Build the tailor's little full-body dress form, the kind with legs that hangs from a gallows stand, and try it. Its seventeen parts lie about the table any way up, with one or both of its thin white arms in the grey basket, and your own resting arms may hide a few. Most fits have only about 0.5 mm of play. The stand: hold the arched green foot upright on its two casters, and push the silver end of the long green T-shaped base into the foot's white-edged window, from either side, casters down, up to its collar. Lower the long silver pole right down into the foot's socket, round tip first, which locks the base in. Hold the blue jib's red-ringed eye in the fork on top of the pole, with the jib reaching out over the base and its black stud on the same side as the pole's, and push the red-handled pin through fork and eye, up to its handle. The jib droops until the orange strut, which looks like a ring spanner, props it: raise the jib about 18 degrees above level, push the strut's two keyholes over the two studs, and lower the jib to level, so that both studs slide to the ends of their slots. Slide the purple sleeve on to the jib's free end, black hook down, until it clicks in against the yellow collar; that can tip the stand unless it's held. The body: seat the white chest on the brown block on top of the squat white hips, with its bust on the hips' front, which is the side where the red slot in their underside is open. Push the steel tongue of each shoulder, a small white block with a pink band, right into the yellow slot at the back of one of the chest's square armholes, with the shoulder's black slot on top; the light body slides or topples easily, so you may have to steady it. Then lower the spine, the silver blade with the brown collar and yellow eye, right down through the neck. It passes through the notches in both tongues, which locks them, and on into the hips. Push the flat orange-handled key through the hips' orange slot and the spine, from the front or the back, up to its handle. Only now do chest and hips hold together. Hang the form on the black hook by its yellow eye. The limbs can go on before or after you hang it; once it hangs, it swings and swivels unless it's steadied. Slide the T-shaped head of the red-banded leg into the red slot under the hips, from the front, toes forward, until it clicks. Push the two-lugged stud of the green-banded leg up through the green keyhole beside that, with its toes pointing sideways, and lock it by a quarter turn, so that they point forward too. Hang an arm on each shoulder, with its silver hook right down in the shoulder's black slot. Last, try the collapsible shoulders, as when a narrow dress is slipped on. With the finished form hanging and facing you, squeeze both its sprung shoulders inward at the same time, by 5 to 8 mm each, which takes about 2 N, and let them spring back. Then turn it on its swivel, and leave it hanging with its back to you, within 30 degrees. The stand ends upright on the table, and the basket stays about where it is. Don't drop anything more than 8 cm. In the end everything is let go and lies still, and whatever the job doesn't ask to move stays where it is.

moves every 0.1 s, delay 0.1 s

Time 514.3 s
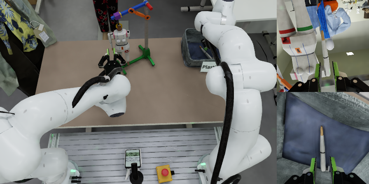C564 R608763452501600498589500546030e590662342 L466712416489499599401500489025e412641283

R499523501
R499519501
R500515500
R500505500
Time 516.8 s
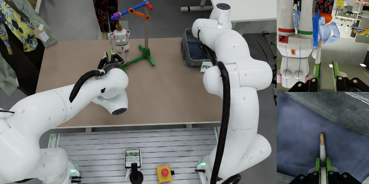C564 R607772452501600498589500545012e589664344 L462719415479517596411538474025e411641282

L495514492491487464500
L501513490492486464500
L504511490493486464500
R500486500 L509506490493485464500
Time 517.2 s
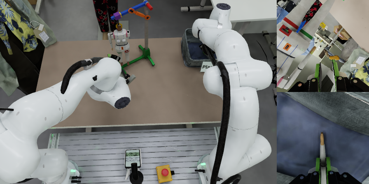C564 R607772452501600498589500545012e589663343 L462726412476539589452575454025e410641280

R500472500 L510505490494485464500
R500453498500499499490 L513501491494484465500
R500447497500498498490 L515500492494484465500
R498458490498490491490 L517495493494483465500
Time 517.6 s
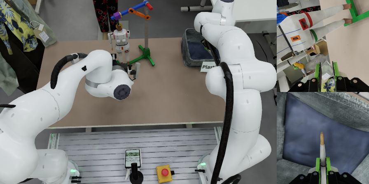C564 R607758452502600499589499546012e589660340 L467727409481555581503583444025e409641279

R498470484497483484490 L518492494494483465500
R493479484498478478490 L520488495494483465500
R493476487500475477490 L520485497494482465500
R491472492502473476490 L519481499494482466500
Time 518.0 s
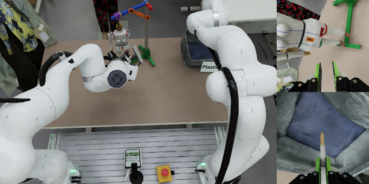C564 R605743447531595502565477572012e586653330 L477723408496568573565557450025e408640278

R487470496503472476490 L519479499494482466500
R480467500505472476490 L518475501494481466500
R476465502506472477490 L517473502493481466500
R470462504507471478490 L515470505493482466500
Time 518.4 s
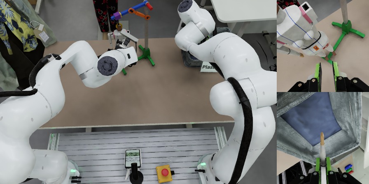C564 R596728447556578527518457588012e587647318 L486712409513571569596510472025e407640277

R465462504507472479490 L512468506493482466500
R457464503507472479490 L509466508493481466500
R453467501508473478490 L509465508492482467500
R448475499507474479490 L505468508493485471500
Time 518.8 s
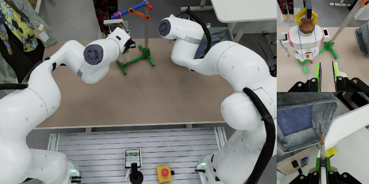C564 R580714448560558556472450582012e590643309 L490699413527567569593464498025e405640277

R445481497507474479490 L502472507494487475500
R442488494506475479490 L500480505496491482500
R441492491506476480490 L500484503497494487500
R440494487506478482490 L500492501498497493500
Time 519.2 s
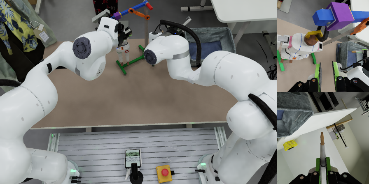C564 R552707445545531584425461554012e590641304 L490688417537561570573434518025e404640277

R441493485507478483490 L500498499
R442495482507479484490 L501500498
R443497480507479485490
R443498476507480485490
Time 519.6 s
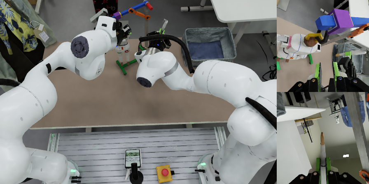C564 R526705437521513597405478523012e588641302 L490687417538560570572433518025e404640277

R444499474507480486490
R448499475507481488490
R452500478506482489490
R469501502504489493490
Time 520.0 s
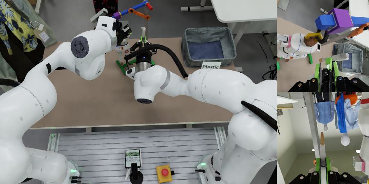C564 R503705426494501600400496494012e586642302 L490687417538560570572433518025e404640277

R484501524502495497490
R486502525
R481504510
R487501498
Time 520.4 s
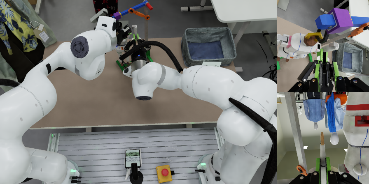C564 R496705433490500599401499490012e581643304 L490687417538560570572433518025e404640277

R497500499
hold
hold
hold
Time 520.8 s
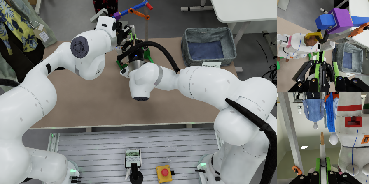C564 R495706433490500599401499490012e579644305 L490687417538560570572433518025e404640277

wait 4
R498501499
R496502498499501499490
R495502498499501498490
R494502498
R496503500
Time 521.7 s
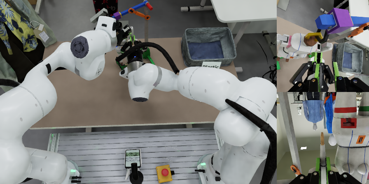C564 R493706431490501599401501490012e579644305 L490687417538560570572433518025e404640277

R499504500
R500504501
R500505501
R500506501
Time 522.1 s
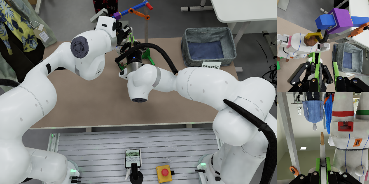C564 R493708431490501600400501490012e578644305 L490687417538560570572433518025e404640277

R500505500
R500504500
R500505500
R500506501
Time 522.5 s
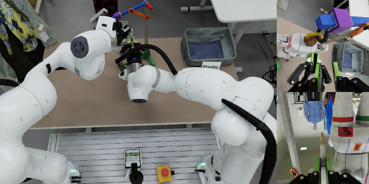C564 R493710431490501600400501490012e577645305 L490687417538560570572433518025e404640277

R500505501
R500505501
R500505500
R500504500
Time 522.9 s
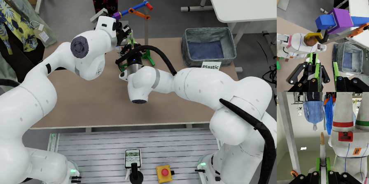C564 R493712431490501600400501490012e576645306 L490687417538560570572433518025e404640277

R500502500
hold
hold
hold
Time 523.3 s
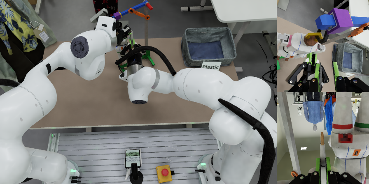C564 R493712431490501600400501490012e576645306 L490687417538560570572433518025e404640277

hold
hold
hold
R500500501500500499514
R500500501500500499513
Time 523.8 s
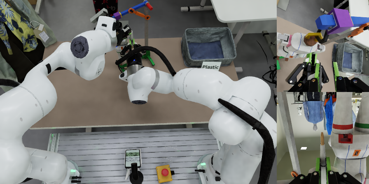C564 R493712431490501600400501490012e576645306 L490687417538560570572433518025e404640277

R500500501500500500513
R500500500500500500505
hold
hold
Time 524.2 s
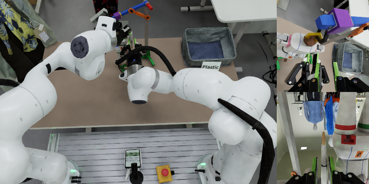C564 R493712431491501600400501491025e576645306 L490687417538560570572433518025e403640277

hold
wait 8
R501500485 L484502502500503506475
R502499470 L468504504499506512475
R517503471498507509475 L454504501498510515478
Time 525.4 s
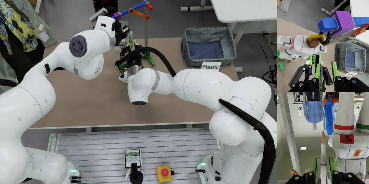C564 R493712426490501599401501490025e577645305 L483688418535564568579440515012e401640275

R532508485495513517475 L453504496498515517488
R543516504493519524478 L458503489498519514500
R549519511492522530488 L464501485498522511500
R551522510494525530500 L476498479500526507500
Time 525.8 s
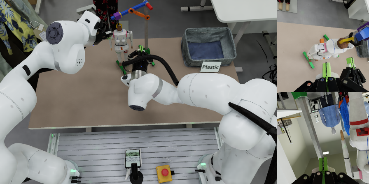C564 R512718425514513598407467518000e580643303 L465689413537573557591459493000e392640271

R548525506495526530500 L481496477502528505500
R545527500497527530500 L490498480504531501500
R543526497498527530500 L496501483504532498500
R540526492499528528500 L504511495504532492500
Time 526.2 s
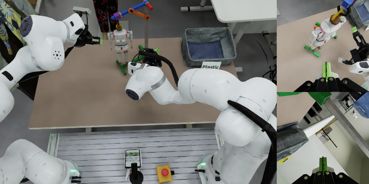C564 R533729426542532585446434552000e580644305 L460689404557572540580464451000e382642271

R537528489500530527500 L509516503505532489500
R531528485501531526500 L509519514507529485500
R516516491500518514500 L506511513505517489500
R515515490500518513500 L506510514507517487500
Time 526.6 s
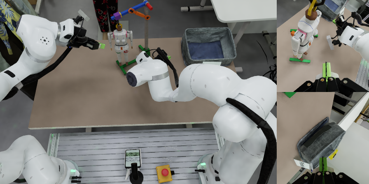C564 R545739422556549566491424564000e580644307 L462696406578560520551460424000e378642281

R520523481502528520500 L505508515512519483500
R514517489501519513500 L500509521511512485500
R509516488501519513500 L499507524514511483500
R509522478503530518500 L498500523520512479500
